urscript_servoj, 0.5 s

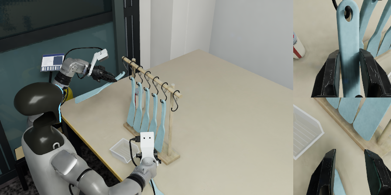R joints -29 -83 42 -12 70 5 22, 323 -145 132, 63 67 -40, 75 -66 7, 31. L joints -77 57 -9 19 -33 82 -46, 399 181 287, 73 -50 -47, -51 -85 11, 20. Camera -218 -757 957, 54 62 -57, 76 -65 0
servoj([-0.5116, -1.4525, 0.7348, -0.2117, 1.2172, 0.0856, 0.3898]) # right
rq_move(159) # right
servoj([-1.3515, 0.9867, -0.1647, 0.3255, -0.5699, 1.4293, -0.8017]) # left
rq_move(192) # left

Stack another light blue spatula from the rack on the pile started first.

servoj([-0.3409, -1.3793, 0.6727, -0.4122, 1.1517, -0.2248, -0.0953]) # right
rq_move(152) # right
servoj([-1.6652, 1.0008, -0.5681, 0.7557, -0.4823, 1.3349, -1.1703]) # left
rq_move(255) # left
